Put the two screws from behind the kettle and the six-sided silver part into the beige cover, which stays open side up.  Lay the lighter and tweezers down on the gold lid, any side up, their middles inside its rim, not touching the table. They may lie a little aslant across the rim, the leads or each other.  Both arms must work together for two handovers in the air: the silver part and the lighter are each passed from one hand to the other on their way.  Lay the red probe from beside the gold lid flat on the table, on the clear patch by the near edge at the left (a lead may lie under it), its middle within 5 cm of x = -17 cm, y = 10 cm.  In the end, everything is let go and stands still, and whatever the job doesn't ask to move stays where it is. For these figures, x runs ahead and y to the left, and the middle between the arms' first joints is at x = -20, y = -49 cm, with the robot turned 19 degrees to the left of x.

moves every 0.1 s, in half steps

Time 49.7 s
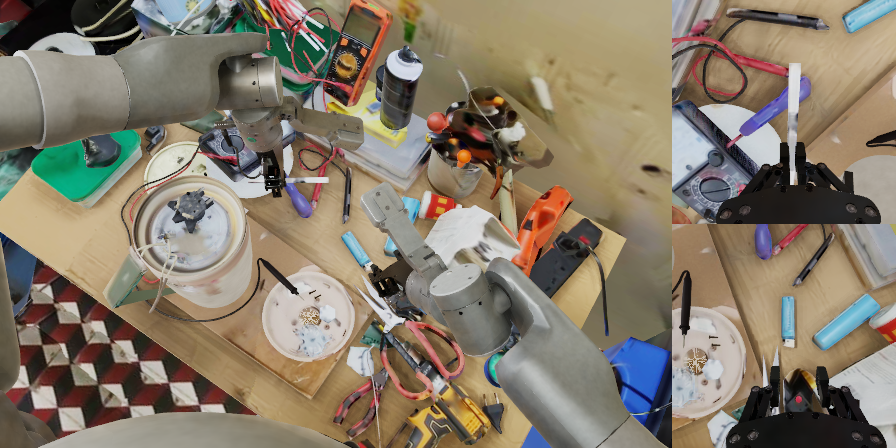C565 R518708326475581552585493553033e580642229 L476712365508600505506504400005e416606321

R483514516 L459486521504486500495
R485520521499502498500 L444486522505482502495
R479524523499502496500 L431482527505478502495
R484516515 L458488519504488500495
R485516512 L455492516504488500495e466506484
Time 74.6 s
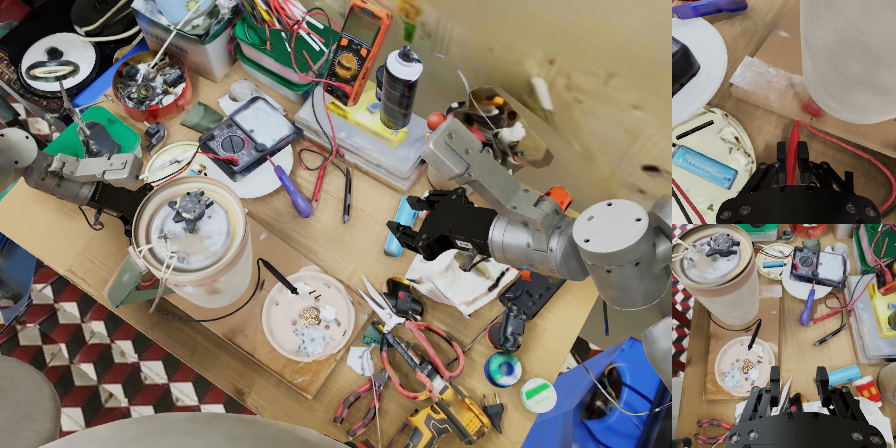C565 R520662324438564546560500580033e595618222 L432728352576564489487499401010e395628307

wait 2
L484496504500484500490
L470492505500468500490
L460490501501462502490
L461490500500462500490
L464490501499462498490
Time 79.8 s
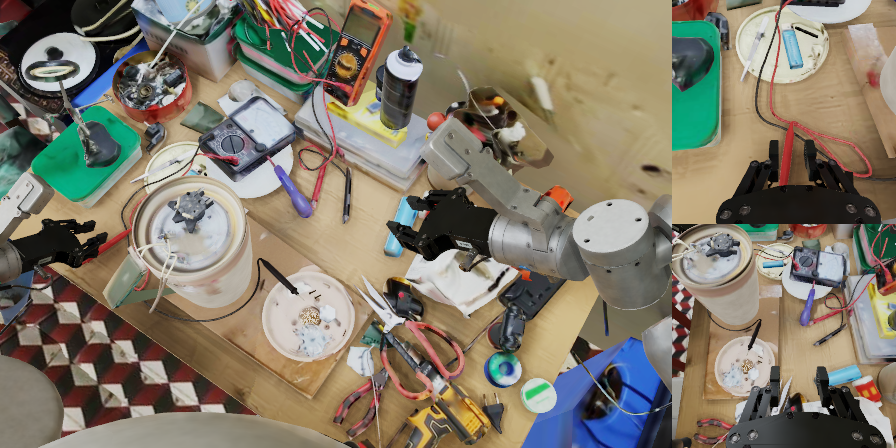C565 R520662324438564546560500580033e595618222 L404719345551565557575500434023e372601284

hold
hold
hold
hold
hold
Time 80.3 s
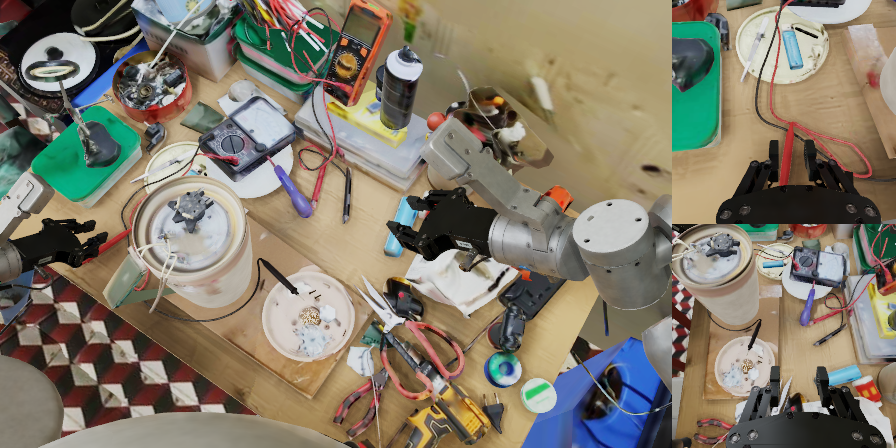C565 R520662324438564546560500580033e595618222 L404719345551564557575500434023e372601284

hold
hold
hold
hold
hold
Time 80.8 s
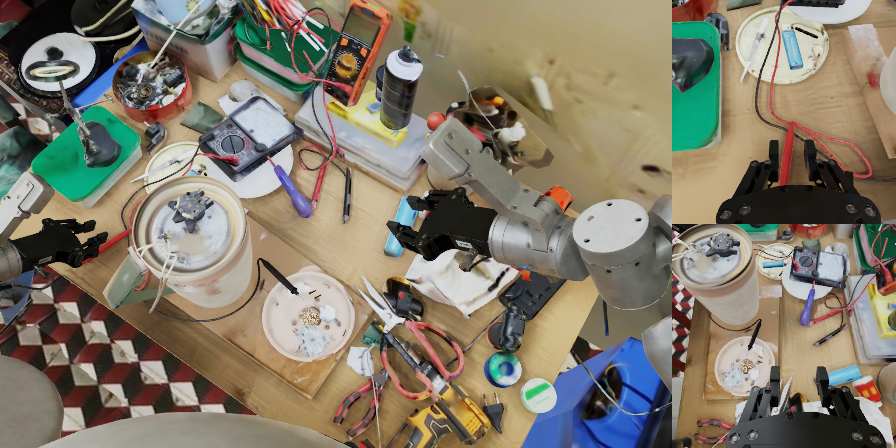C565 R520662324438564546560500580033e595618222 L404719345551564557575500434023e372601284

done
